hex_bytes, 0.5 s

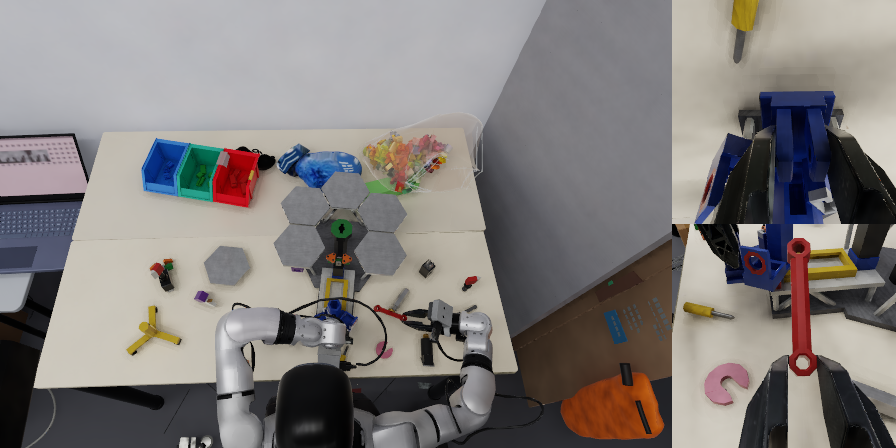R 185 1016 285, -92 34 20, 22 0 98, 15. L 5 1034 252, 2 97 24, -100 0 9, 24. Camera 1102, 1 88 47, 100 -1 0

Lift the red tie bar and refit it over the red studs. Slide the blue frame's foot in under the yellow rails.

800800800800800800FFF7507FC826800800800FFF
